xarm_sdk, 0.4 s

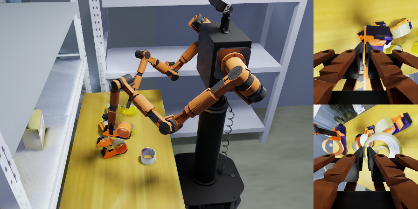R 496 -93 209, 40 50 -77, 4 -85 -53, 8. L 594 120 192, 16 -16 -97, -17 -98 13, 4. Camera 478 1312 1173, -9 -82 -56, -99 11 0
right.set_servo_cartesian([495.8, -93.1, 209.2, -145.4, -20.7, -11.2])
right.set_gripper_position(97)
left.set_servo_cartesian([594.1, 119.5, 192.2, 172.4, -10.4, -8.6])
left.set_gripper_position(42)

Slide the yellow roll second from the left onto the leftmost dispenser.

right.set_servo_cartesian([498.7, -28.7, 252.7, -120.3, -13.5, -24.9])
right.set_gripper_position(0)
left.set_servo_cartesian([594.3, 115.2, 193.8, 172.3, -10.5, -8.5])
left.set_gripper_position(0)
